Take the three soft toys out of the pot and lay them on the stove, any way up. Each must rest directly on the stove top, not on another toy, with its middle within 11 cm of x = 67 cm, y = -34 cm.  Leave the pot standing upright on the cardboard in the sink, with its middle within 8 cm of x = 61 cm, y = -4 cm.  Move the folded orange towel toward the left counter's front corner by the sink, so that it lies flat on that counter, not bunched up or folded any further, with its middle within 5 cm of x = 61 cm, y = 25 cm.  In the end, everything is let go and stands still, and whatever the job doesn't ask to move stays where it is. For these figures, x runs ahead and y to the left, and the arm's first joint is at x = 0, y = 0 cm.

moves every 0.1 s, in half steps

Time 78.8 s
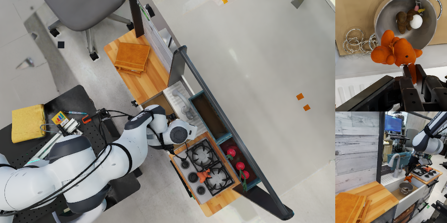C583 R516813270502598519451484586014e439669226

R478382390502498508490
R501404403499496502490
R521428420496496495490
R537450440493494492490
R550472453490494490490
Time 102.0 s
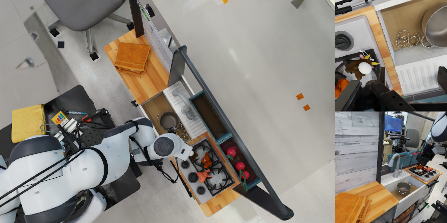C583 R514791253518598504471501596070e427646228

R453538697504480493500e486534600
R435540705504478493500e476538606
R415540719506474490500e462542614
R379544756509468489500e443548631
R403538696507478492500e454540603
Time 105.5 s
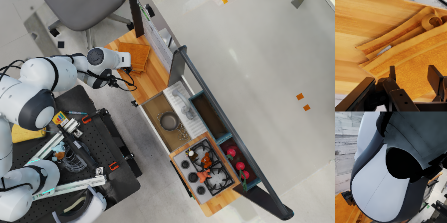C583 R449808353518596522430497571046e395664277

R530558564484506512500
R528552548489506507500
R525552537491506504500
R521550531491506504500
R519546527491508504500
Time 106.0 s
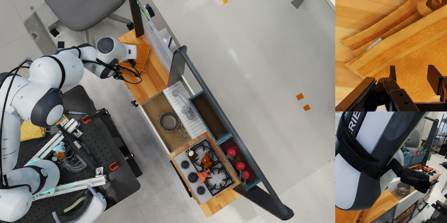C583 R452815360512598516430497571046e397674280

R516536521495508501500
R514532515496508500500
R513530510496506500500
R510530506496506500500
R510530506496506500500
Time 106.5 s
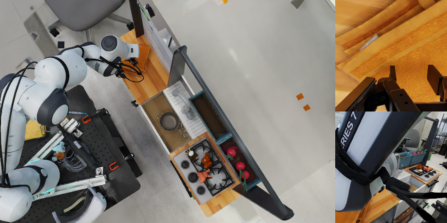C583 R453819362511598515430497572046e398679281

R509528505497506498500
R503522502497506498500
R500516500497506498500
R501512498497506498460
R500508500497506498460
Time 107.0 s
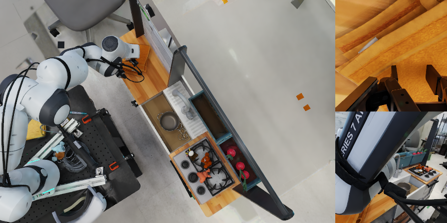C583 R453821363511598515430497572038e398682281

R500508500497506498460
R500508500497506498468
R501508498497506498477
R501508498497504498487
R501508498497502498491
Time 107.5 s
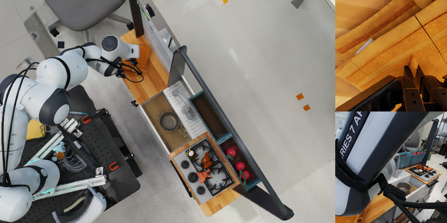C583 R453821363512598514432498573009e398682281

R501506498497502498491
R501504498498500499491
R501504498
R502504497
R502504497
R502502497
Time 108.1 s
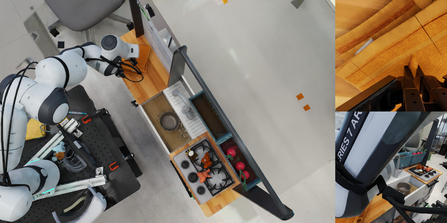C583 R453821363512598513432499573009e397683282

R502502497
hold
hold
hold
hold
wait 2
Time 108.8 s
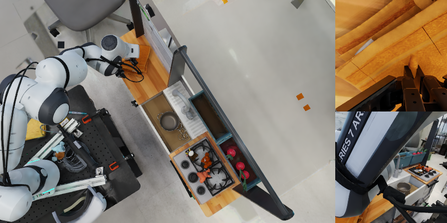C583 R453821363513598513432499573009e397683282

hold
hold
R506500482
R514500464
R527498437
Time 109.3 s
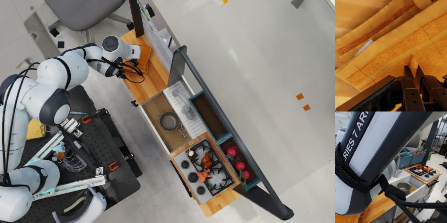C583 R455822361513598513433499574009e399682281

R533496415
R526492420
R521488413
R517486406496496502491
R508486422496494502491
